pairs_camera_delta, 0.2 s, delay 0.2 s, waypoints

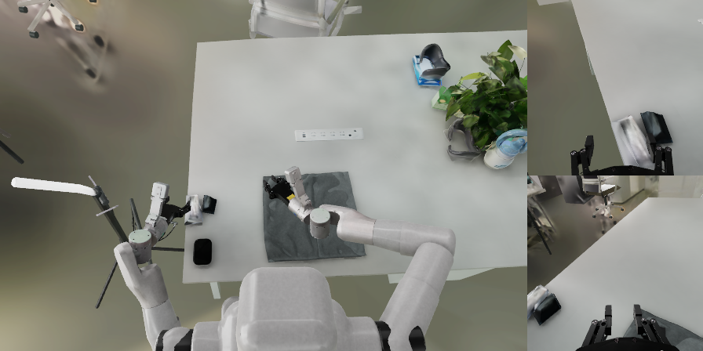R 24 22 1194, -58 -50 64, 80 -46 38, 29. L -304 95 1188, 19 -43 88, 97 22 -10, 70. Camera 1225, 0 -45 -89

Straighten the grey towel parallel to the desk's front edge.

R: position x=-27 y=+11 z=+44 rotation rx=-10.8 ry=+11.5 rz=+13.0 grip=+1
